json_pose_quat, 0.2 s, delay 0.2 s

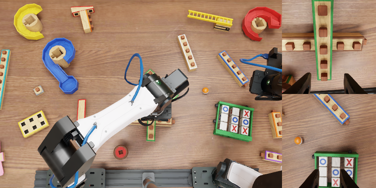R 280 -338 205, 31 -2 -95, -22 -97 -5, 24. L 204 -18 128, -2 -6 -100, -5 -100 6, 38. Camera 26 42 910, 31 -2 -95, -1 -100 2
{"right": {"position": [0.280, -0.338, 0.205], "rotation": [0.007, -0.981, 0.113, -0.155], "gripper": 0.024}, "left": {"position": [0.204, -0.018, 0.128], "rotation": [0.030, 0.999, -0.024, -0.009], "gripper": 0.038}}

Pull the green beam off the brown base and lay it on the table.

{"right": {"position": [0.272, -0.352, 0.217], "rotation": [-0.020, -0.976, 0.154, -0.150]}, "left": {"position": [0.204, -0.012, 0.113], "rotation": [0.001, 1.000, -0.017, -0.005], "gripper": 0.037}}
